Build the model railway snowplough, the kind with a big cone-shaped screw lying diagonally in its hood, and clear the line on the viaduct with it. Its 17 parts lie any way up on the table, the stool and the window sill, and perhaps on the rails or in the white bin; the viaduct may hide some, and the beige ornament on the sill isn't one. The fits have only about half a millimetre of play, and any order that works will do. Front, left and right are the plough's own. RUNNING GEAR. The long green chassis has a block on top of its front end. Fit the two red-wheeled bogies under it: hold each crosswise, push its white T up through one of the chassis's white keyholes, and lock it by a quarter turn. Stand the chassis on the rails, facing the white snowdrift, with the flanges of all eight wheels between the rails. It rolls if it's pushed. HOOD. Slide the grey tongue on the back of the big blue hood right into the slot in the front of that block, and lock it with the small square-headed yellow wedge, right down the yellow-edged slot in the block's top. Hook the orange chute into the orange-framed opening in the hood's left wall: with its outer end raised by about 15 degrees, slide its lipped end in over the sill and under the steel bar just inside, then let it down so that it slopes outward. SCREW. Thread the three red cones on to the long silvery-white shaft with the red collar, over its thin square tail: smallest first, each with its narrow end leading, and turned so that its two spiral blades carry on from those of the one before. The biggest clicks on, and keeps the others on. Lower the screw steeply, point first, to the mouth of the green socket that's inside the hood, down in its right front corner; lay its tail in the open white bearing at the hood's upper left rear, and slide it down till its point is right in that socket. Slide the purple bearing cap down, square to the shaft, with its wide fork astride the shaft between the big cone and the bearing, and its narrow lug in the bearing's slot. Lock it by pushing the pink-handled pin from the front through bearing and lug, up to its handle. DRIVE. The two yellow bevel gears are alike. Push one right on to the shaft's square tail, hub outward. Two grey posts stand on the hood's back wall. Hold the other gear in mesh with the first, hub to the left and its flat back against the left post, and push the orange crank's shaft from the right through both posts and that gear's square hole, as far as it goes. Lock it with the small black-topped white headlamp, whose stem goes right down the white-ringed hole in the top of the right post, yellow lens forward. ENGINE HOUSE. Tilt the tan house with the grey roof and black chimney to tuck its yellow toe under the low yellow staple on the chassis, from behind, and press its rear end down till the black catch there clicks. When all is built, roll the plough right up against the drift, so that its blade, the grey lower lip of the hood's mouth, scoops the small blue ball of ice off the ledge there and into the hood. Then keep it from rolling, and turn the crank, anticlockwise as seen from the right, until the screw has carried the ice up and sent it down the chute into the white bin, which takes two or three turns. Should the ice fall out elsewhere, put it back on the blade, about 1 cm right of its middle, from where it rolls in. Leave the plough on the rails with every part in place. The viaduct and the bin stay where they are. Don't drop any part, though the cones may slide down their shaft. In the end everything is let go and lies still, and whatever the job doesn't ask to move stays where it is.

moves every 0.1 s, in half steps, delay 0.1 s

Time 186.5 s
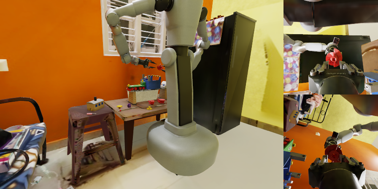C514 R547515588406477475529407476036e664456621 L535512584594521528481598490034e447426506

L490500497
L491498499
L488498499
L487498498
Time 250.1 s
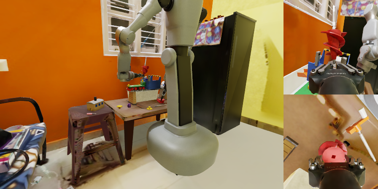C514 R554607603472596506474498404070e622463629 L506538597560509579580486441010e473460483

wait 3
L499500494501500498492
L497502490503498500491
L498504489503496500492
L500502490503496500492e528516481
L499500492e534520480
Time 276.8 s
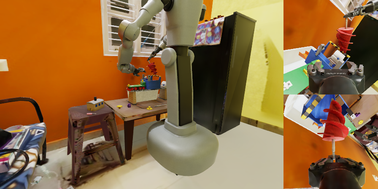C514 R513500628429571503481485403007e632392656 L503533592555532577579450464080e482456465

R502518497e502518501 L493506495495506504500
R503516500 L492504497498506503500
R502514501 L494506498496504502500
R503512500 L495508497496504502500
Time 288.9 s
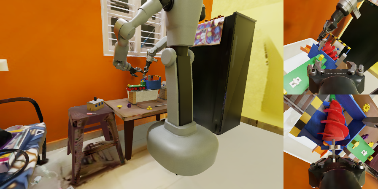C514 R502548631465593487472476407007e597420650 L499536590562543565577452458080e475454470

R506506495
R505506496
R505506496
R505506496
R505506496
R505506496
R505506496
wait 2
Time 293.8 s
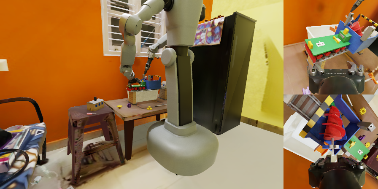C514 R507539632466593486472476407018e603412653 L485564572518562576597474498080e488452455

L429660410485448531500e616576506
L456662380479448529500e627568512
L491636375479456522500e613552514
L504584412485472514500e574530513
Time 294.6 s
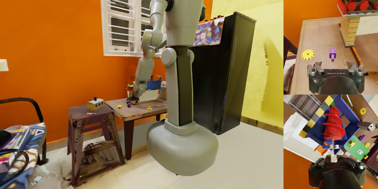C514 R507539632466593486472476407018e603412653 L475601547469571563591503541080e516468457

L494500498
L496500499
L496502499
L496502499
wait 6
L498506506500500500460
L495510511500500500460
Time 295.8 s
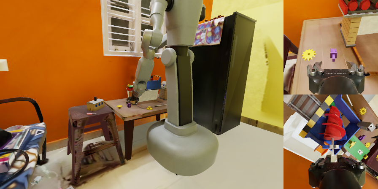C514 R507539632466593486472476407018e603412653 L475601547469571563591503541075e516468458

L495512514502500501460
L499514512500500500476
L503516507500500500488
L501510506
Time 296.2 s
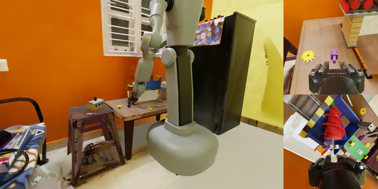C514 R507539632466593486472476407018e603412653 L473603550468571563591503542030e516470461

L502510504
L500508507
L500508510
L501508508
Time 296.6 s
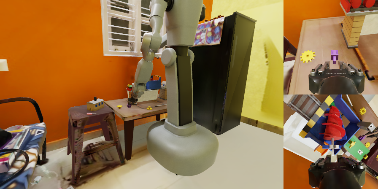C514 R507539632466593486472476407018e603412653 L472605551468571563591503542028e516472463

L503508507
L501508506
L501508506
L503508507
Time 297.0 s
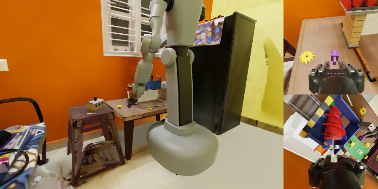C514 R507539632466593486472476407018e603412653 L472606552468571563591503542028e515473465

L504508505
L503508507
L501508506
L501506508
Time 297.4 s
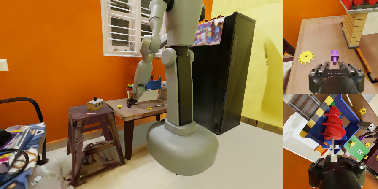C514 R507539632466593486472476407018e603412653 L471607553468571563591503542028e515474467

L503508507
L504506505
L504502501
L504502501
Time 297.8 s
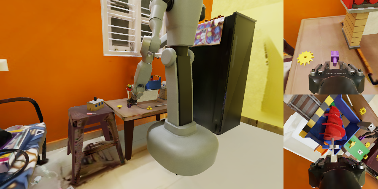C514 R507539632466593486472476407018e603412653 L471608554468571563591503542028e515475468

L504502501
L504500501
L504500501
L504500501
L504500501
L504500501
L504500501
L504500501
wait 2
L503502500498500499473
L503502500498500499473
L500500500500500500483
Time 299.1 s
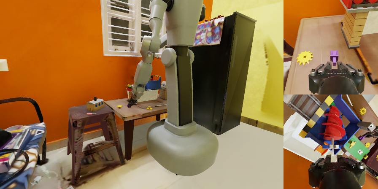C514 R507539632466593486472476407018e603412653 L471609554469571563591503542013e515474468

L500500500500500500492
L500500500500500500492
L500500500500500500491
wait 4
R521472512489510505540
R541446525480520508540
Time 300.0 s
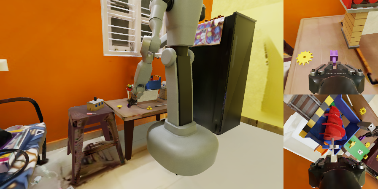C514 R508538632465592485472474408024e605412654 L471609554469571563591503542010e515474468

R555434544476524510540
R553434536473524510531
R554434534474524509520e591462503
R553434533476524510509e587460498
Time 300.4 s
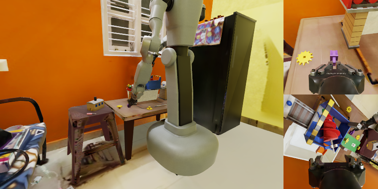C514 R517525638456586475460456420073e623406656 L471609554469571563591503542010e515474468

R553434536476522510500
R559438535474522509500
R556438535474524509500
R553436536474524509500
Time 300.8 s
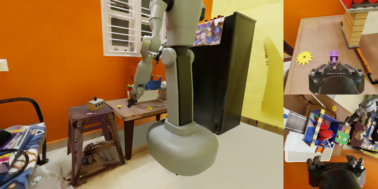C514 R528511644446577467452439437078e640400655 L471609554469571563591503542010e515474468

R531462522485514507500e540478489
R509488511498506503500e507484497
hold
hold
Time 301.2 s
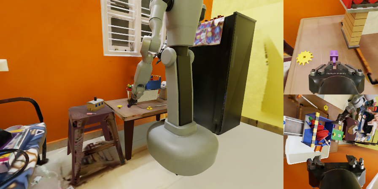C514 R533504648440572465449432447078e648397653 L471609554469571563591503542010e515474468

hold
hold
L498488499
L498476499
L496468499
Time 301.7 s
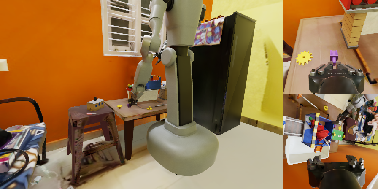C514 R533505648440572466449432447078e648397653 L472607554469571563591503541010e515474467

L495470504
L497470505
L496468502
L496468502
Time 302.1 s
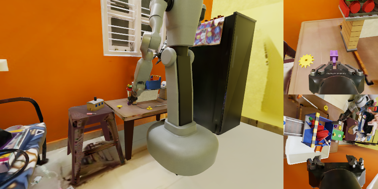C514 R533505648440572466449432447078e648397653 L472602554469571563591503541010e515471462

L495470504
L495482504
L494494501
L496500499
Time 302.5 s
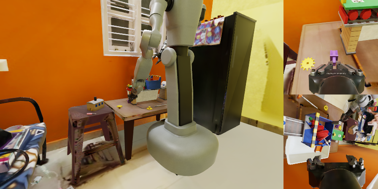C514 R533505648440572466449432447078e648397653 L472597554469571563591503541010e515468459

L497500498
L497500498
L497500498
L497500498
L497500498
L496500499
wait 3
L494498501500500503491e500500500
L488494503499502509491e499500502
L479488509498508516491e493500503
L470480518499512522491e489500505
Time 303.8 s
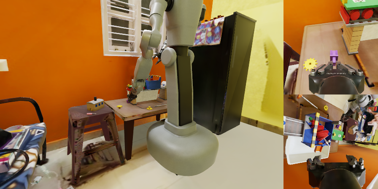C514 R533505648440572466449432447078e648397653 L470597554466570563591508540010e514468459

L457472523499514526491e484500506
L452466530500518532491e481500506
L449454540502520538491e480500508
L450444546503522541491e477500508
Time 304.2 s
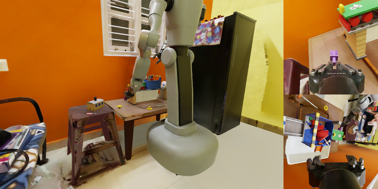C514 R533505648440572466449432447078e648397653 L460590559459562567591528530010e511468460

L454434551505526545491e475498507
L459422561508528547491e471498509
L471416568511530547491e471498509
L484408570512534548491e471496509
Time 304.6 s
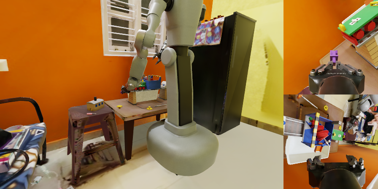C514 R533505648440572466449432447078e648397653 L451576570455544577581557514010e506468461

L499404570514536546491e471494509
L514402569517536544491e469494510
L533402568519538543491e470494511
L549410559518540540491e470494511
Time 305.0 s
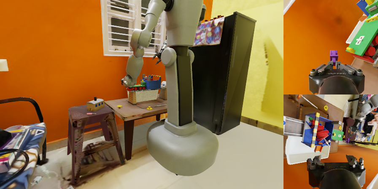C514 R533505648440572466449432447078e648397653 L452555585466520592558581504010e500467463

L558414549519540536491e470492511
L570422540518540533491e473492510
L576432527518542530491e473492510
L579440520517542524491e475492511
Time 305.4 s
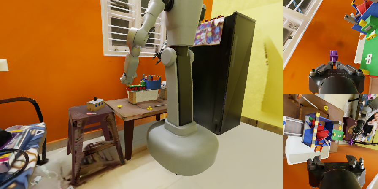C514 R533505648440572466449432447078e648397653 L465538594493501600535594501010e494465465

L573452508515538520491e477492508
L573462498512534518491e478492507
L567472492508532516491e481492506
L560476489508530513491e484494506
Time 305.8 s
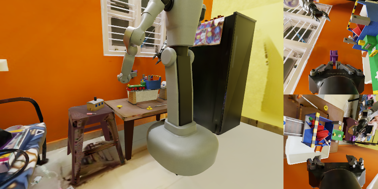C514 R533505648440572466449432447078e648397653 L481528595521492597521598503010e490463467

L547480489506524509491e485496507
L538488488505520506491e488496506
L530490489504516505491e491498506
L516498494500508503491e495498504
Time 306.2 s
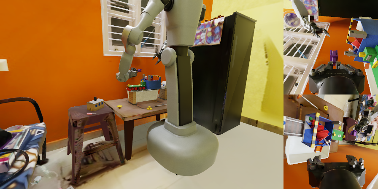C514 R533505648440572466449432447078e648397653 L491525592538490592515599504010e487462467

L506498499e497498500
L504498501
hold
hold
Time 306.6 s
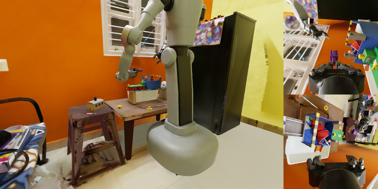C514 R533505648440572466449432447078e648397653 L492525592540490591515599504010e486462468

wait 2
L505498506503502502491e496502509
L517496524507508510491e486506527
L532496545512516518491e473510552
L543488560520522527491e461510573
L551486563524530535491e451506590
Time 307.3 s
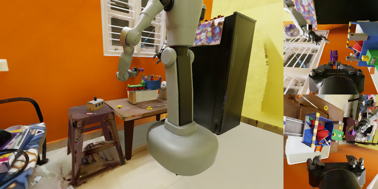C514 R533505648440572466449432447078e648397653 L497523598549488587505599511010e482463475

L556486559528536540491e444496603
L547486548530540544491e441484610
L537492531531544546491e441472607
L518498516530544548491e445460601
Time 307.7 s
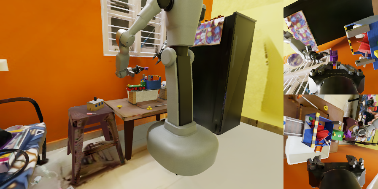C514 R533505648440572466449432447078e648397653 L508519609574489567482592534010e471461496

L500504503525540545491e452454588
L486506492519536538491e460454570
L479508488512528531491e470462552
L482504494507516517491e482476532
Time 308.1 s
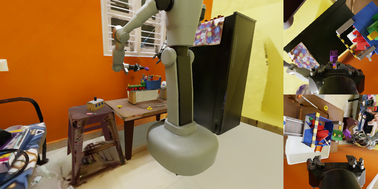C514 R533505648440572466449432447078e648397653 L508519609590505542470577556010e461453512

L493504495503506507491e495492514
L498506499
hold
hold
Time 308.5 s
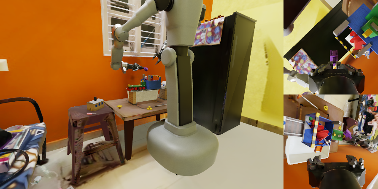C514 R533505648440572466449432447078e648397653 L507519609592509538468574560010e459450516

hold
L512504501500504503491e501500508
L540508509502516511491e500494527
L576510517507532522491e498486555
L604510523514546532491e499476578
L613518517520556541491e498464592
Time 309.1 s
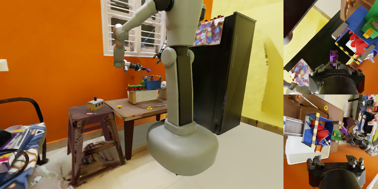C514 R533505648440572466449432447078e648397653 L517523610595520523469568566010e459447523

L604522513526562550491e500450603
L580526508533568558491e501432609
L549524510539572559491e507418611
L518522516543572560491e513408605
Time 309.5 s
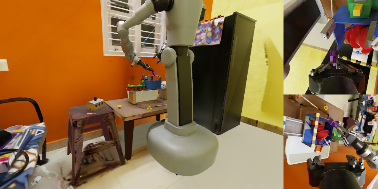C514 R533505648440572466449432447078e648397653 L534529613582556489484542589010e460436544

L491518523544570559491e517400593
L470508528542566555491e521398581
L461498531537558548491e524404566
L457492529531550539491e523416551
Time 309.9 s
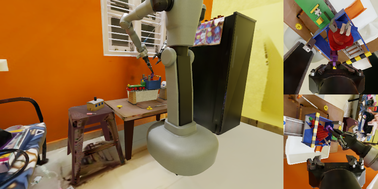C514 R533505648440572466449432447078e648397653 L530533620541589481519511597010e463417563

L465492522522538528491e520436534
L477494511511522515491e513462519
L493496503503508507491e506486509
hold
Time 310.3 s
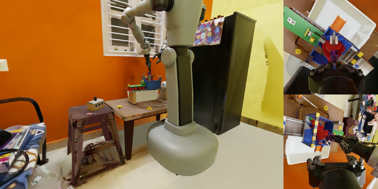C514 R533505648440572466449432447078e648397653 L524531624521597487540504592010e467405570

hold
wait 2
L499500502499502502491
L496500502499504504491
L494506505e521472522
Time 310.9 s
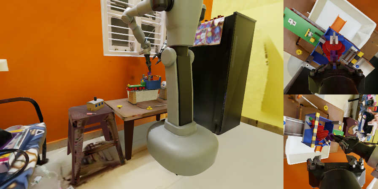C514 R533505648440572466449432447078e648397653 L524531624520597486541505591010e468405571

L489510505e523470523
L484512506
L485512504
L489514502
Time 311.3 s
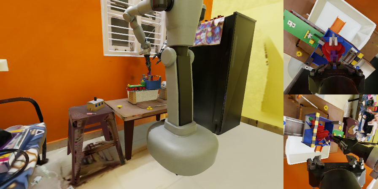C514 R533505648440572466449432447078e648397653 L523533624519597486542505591010e471401574

L495512504e517488514
L496510502e519484518
L492506504
L490510503
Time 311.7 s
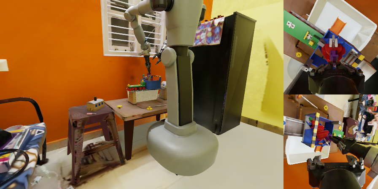C514 R533505648440572466449432447078e648397653 L522535625519597486542505591010e473400576

L490512503
L489514502
L493510503
L496506502e510494510
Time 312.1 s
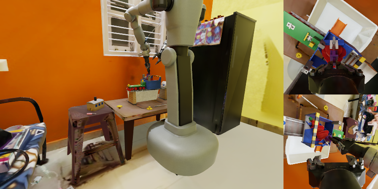C514 R533505648440572466449432447078e648397653 L521536625518597486542505591010e473400576

L496508502e512494511
L495506504
L495508504
L495510504
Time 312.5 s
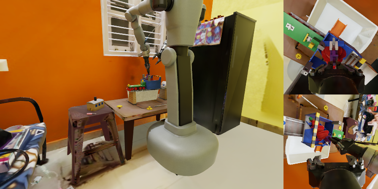C514 R533505648440572466449432447078e648397653 L520538625518597486542505591010e475400577

L496506502
L499504502
L499502502
hold
L499502502
L496504502
L496506502
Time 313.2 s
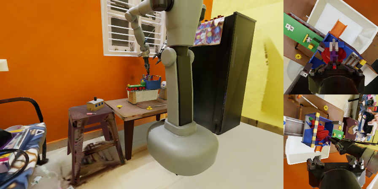C514 R533505648440572466449432447078e648397653 L520539625518597486542505591010e475401577

L496506502
L496506502
L496506502
L496508502
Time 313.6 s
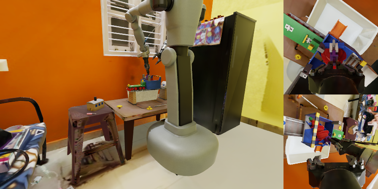C514 R533505648440572466449432447078e648397653 L519540626519597486541505591010e475402577

L495508504
L496506502
L496506502
L495508504
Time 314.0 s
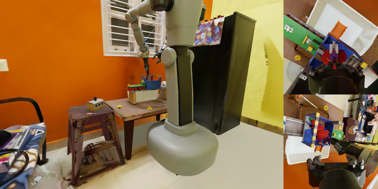C514 R533505648440572466449432447078e648397653 L518541626519597486541505591010e475403577

L495508504
L496506502
L496506502
L496506502
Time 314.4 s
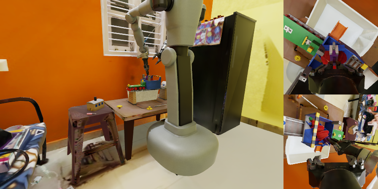C514 R533505648440572466449432447078e648397653 L518542626519597486541505591010e475403578

L496506502e508498506
L496506502e508498506
L496504502
L499502502
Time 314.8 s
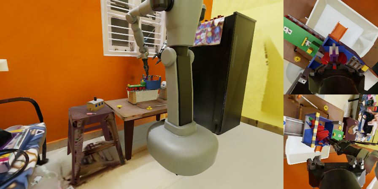C514 R533505648440572466449432447078e648397653 L517543626518597486542505591010e476403578

L497502500
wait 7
L499502502500500500514
L499502502500500500513
L500500500500500500510
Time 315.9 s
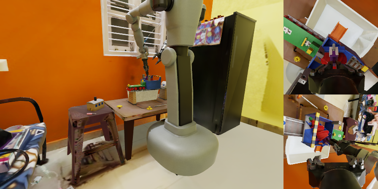C514 R533505648440572466449432447078e648397653 L517543627519597486541505591015e476404578

L503498500
L503498500
L503498500
L503498500
L503498500
L503498500
L502486501
L499474502
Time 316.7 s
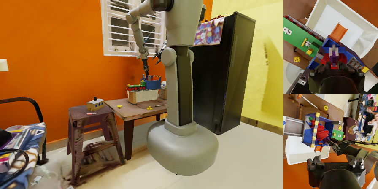C514 R533505648440572466449432447078e648397653 L517543627518597486541505591021e476403578

L498472503
L496472502
L497472500
L497468505
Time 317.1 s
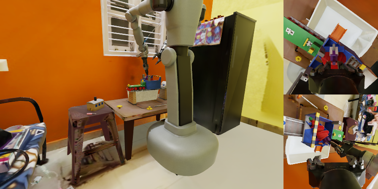C514 R533505648440572466449432447078e648397653 L516538627518597486542505591021e475400577

L498468503
L498470503
L500484500
L501494498
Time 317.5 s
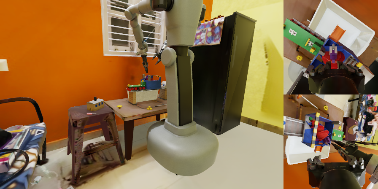C514 R533505648440572466449432447078e648397653 L515533628518597486541505591021e474396576

hold
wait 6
L494498491498494496500
L488496482497488493500
L480496476497486493500
